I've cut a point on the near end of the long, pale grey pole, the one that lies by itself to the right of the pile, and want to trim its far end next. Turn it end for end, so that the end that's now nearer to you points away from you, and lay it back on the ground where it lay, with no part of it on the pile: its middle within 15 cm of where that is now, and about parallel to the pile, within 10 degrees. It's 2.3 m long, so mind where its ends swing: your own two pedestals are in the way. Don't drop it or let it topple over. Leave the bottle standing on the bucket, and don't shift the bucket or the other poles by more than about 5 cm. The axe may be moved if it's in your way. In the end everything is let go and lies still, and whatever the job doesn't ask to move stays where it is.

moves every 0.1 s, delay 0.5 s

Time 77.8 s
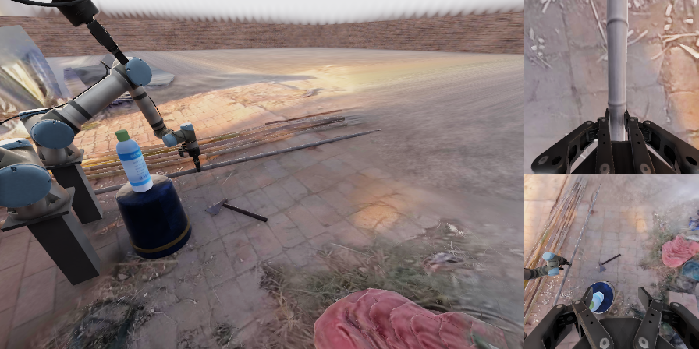C532 R402519428540588526553501415088 L392695573506600502467500594028

L515501505
L515501505
L509501503
L510501503
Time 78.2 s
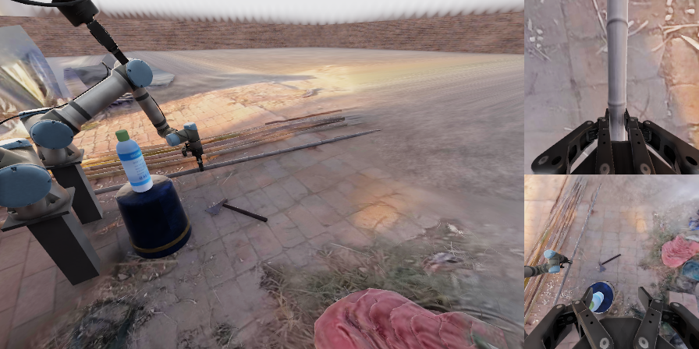C532 R402519428540588526553501415088 L397694575506600502467500594028

L511501503
L516501505
L515502505
L515502505
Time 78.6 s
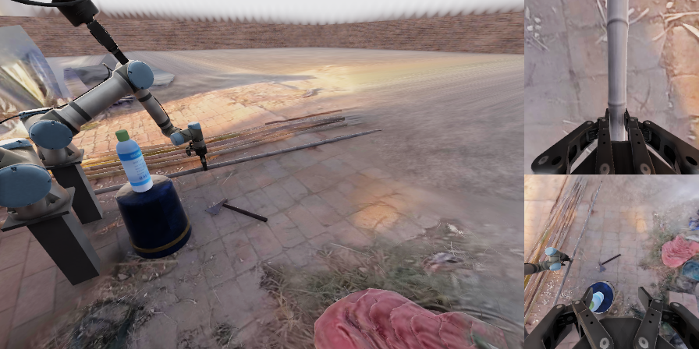C532 R402519428540588526553501415088 L403694577506600502467500594028

L515502505
L515501505
L515501505
L510501503
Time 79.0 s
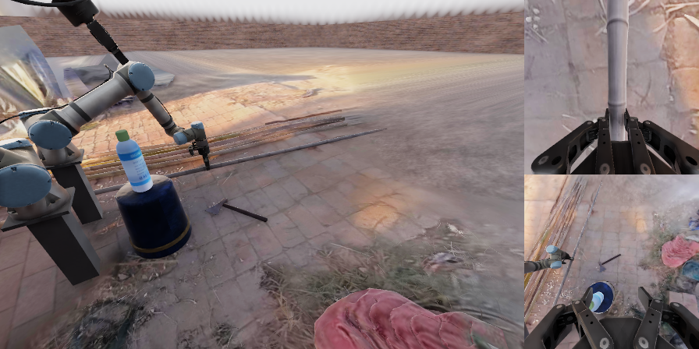C532 R402519428540588526553501415088 L407694578506600502467500594028

L510501503
L511502504
L515502505
L515502505
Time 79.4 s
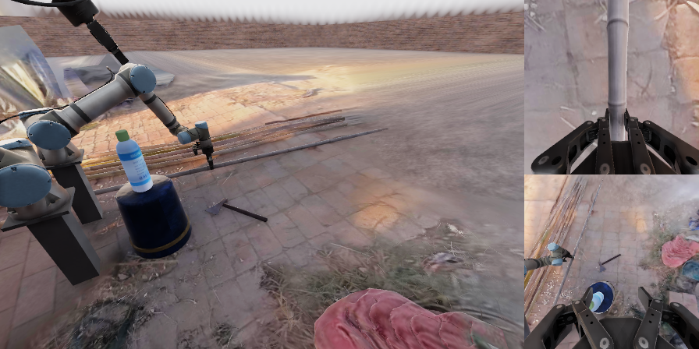C532 R402519428540588526553501415088 L413694580506600502467500594028

L515501505
L515501505
L515502505
L515502505
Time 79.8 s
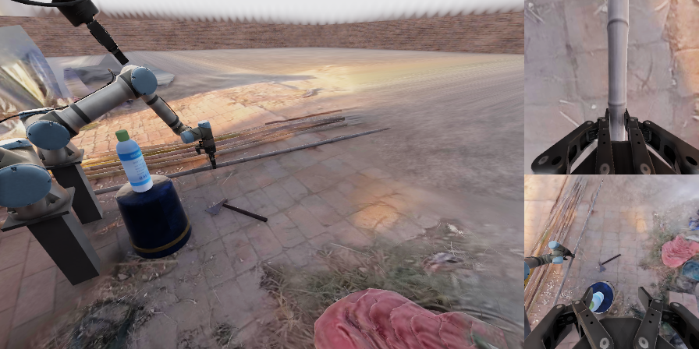C532 R402519428540588526553501415088 L417694582506600502467500594028

L510502503
L510502503
L511502503
L516502505
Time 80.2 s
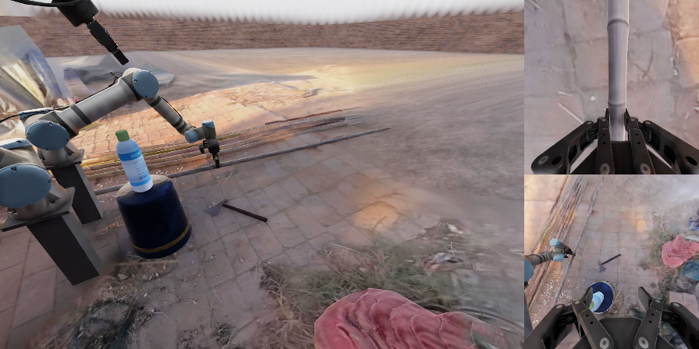C532 R402519428540588526553501415088 L423694584506600502467500594028

L515501505
L515502505
L515502505
L516502505500499499490
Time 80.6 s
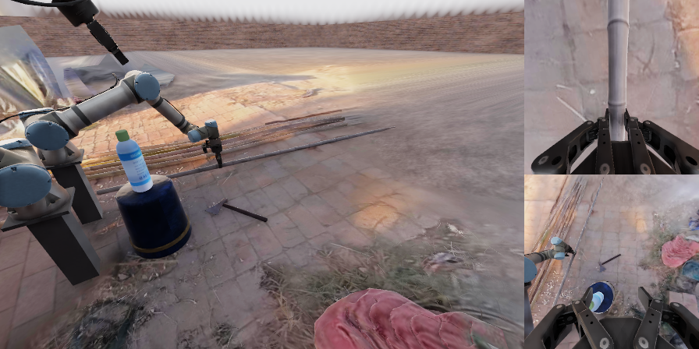C532 R402519428540588526553501415088 L427694586506600502467500594028

L515502505
L509502503
L510502503
L511502503
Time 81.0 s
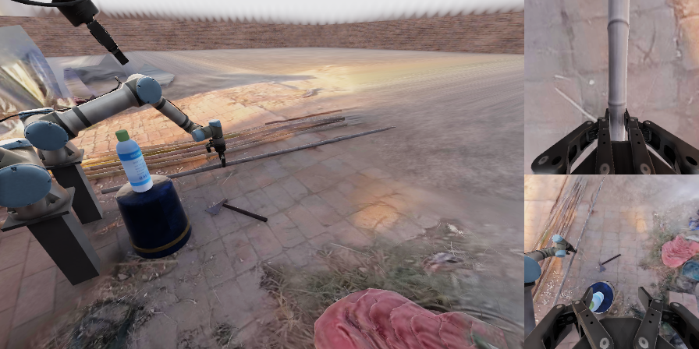C532 R402519428540588526553501415088 L432694588506600502467500594028

L516503505
L514503505
L514503504
L512502503
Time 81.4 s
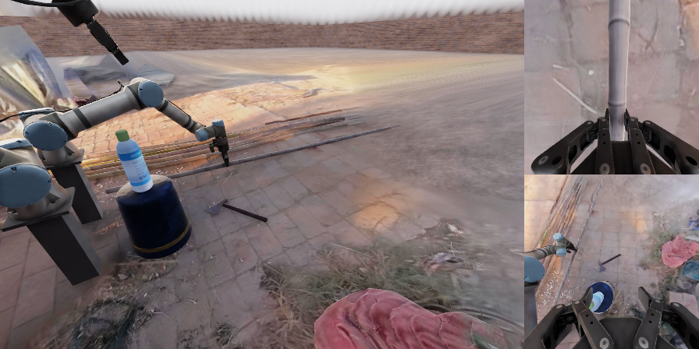C532 R402519428540588526553501415088 L437694589507600503466500594028

L511502503
L509502503
L509503503
L508503502
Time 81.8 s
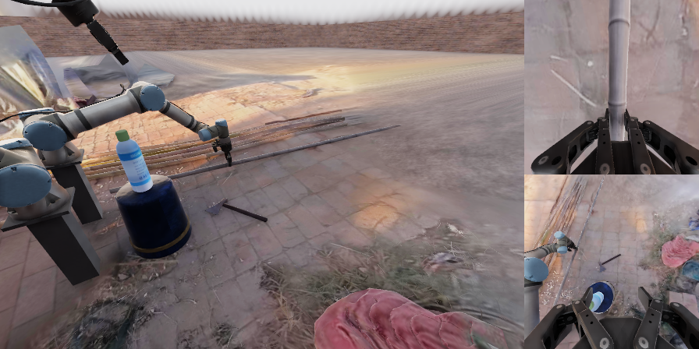C532 R402519428540588526553501415088 L442694591507600503466500594028

L507502502
L506502501
L505503502
L505503501
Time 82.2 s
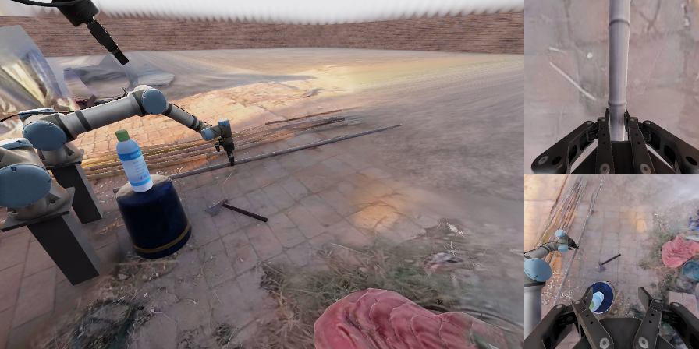C532 R402519428540588526553501415088 L446694592507600503466500594028

L504503501
L505503501
L504503501
L504503501
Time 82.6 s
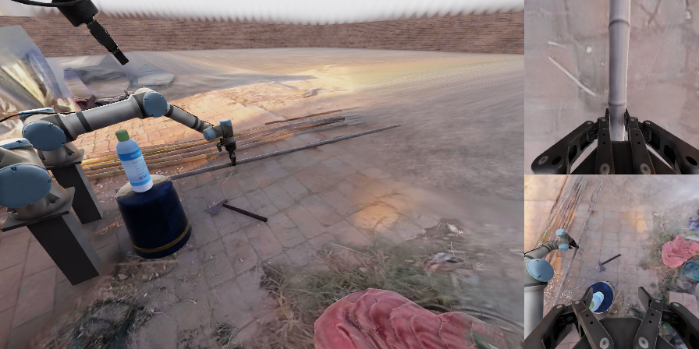C532 R402519428540588526553501415088 L449694593507600503466500594028

L503502500
L503502500
L502502500
L502503500
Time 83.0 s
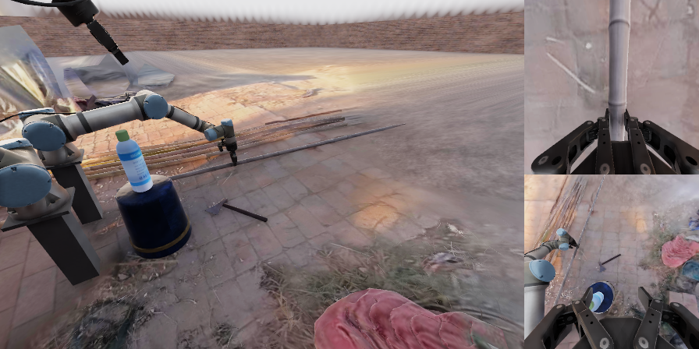C532 R402519428540588526553501415088 L451695594507600503466500594028

L502503500
L503502500
L503502501
L503502501
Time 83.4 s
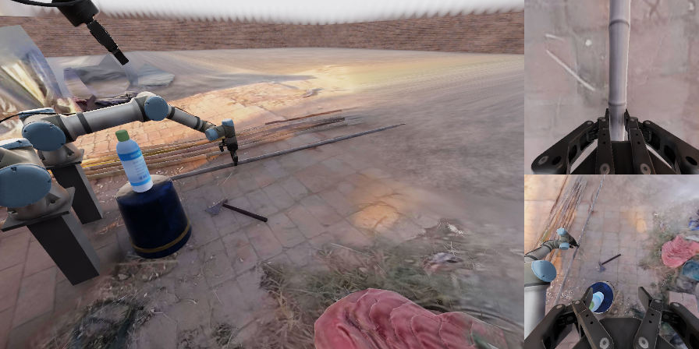C532 R402519428540588526553501415088 L452695594507600503466500594028

L502503500
L502502500
L502502500
L502502500
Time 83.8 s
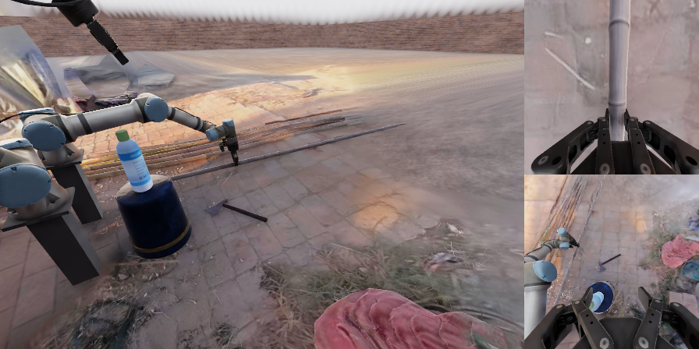C532 R402519428540588526553501415088 L453695595507600503466500594028

L501502500
L500502499
L500502499
L500502499
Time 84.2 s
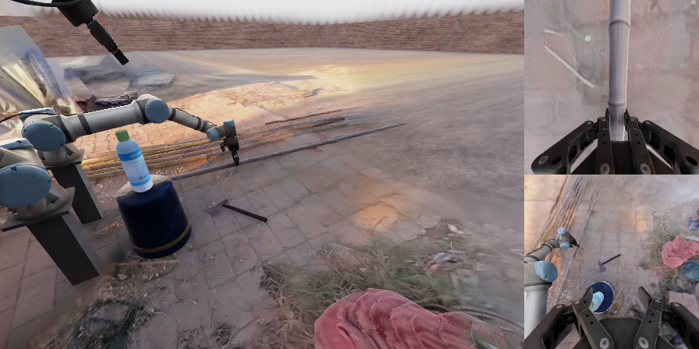C532 R402519428540588526553501415088 L454695595507600503466500594028

L500502500
L499502500
L499502500
L499502499
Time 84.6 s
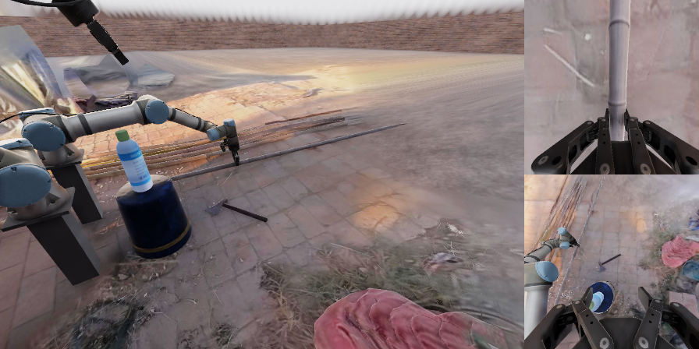C532 R402519428540588526553501415088 L454695595507600503466500594028

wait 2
L500501500500500499530
L500501500500500499530
L500501500500500500530
L499500501500500500520
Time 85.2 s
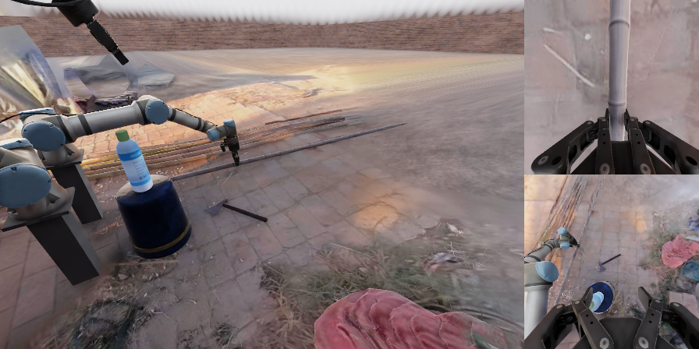C532 R402519428540588526553501415088 L454696595507600503466500594027

L499500501500500500508
L499502499
hold
hold
